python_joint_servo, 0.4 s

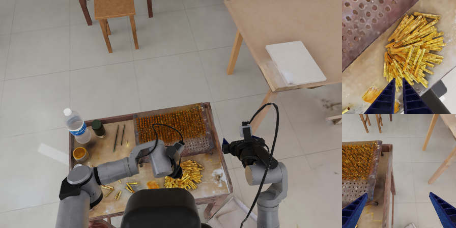R joints -9 -26 -21 -125 -38 78 -94, 455 -339 194, 79 11 -60, 13 -99 -1, 103. L joints -69 23 -62 -89 58 82 47, 354 -62 82, 13 -21 -97, -57 -81 10, 14. Camera 6 -50 1248, 48 -2 -88, -6 -100 -2
right.servo_j([-0.156, -0.461, -0.367, -2.177, -0.657, 1.363, -1.647])
right.gripper.move(0.103)
left.servo_j([-1.212, 0.394, -1.082, -1.557, 1.021, 1.429, 0.826])
left.gripper.move(0.014)

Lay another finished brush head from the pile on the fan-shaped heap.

left.servo_j([-1.134, 0.486, -1.048, -1.722, 0.991, 1.533, 0.509])
